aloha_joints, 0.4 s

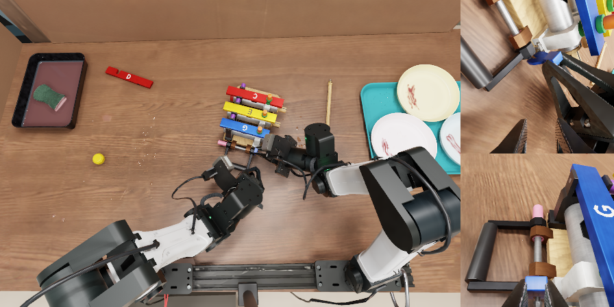R joints 18 109 31 40 -43 -38, 322 -29 51, 35 82 -45, 94 -31 17, 13. L joints -55 90 25 27 -21 -86, 255 -10 72, 71 -40 -57, 31 -55 77, 20. Camera 63 38 795, 33 2 -95, -2 -100 -3
[-0.954, 1.565, 0.432, 0.476, -0.368, -1.496, 0.22, 0.310, 1.901, 0.549, 0.701, -0.744, -0.665, 0.14]

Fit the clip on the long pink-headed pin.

[-0.954, 1.565, 0.432, 0.476, -0.368, -1.496, 0.22, 0.315, 1.909, 0.556, 0.701, -0.744, -0.672, 0.00]
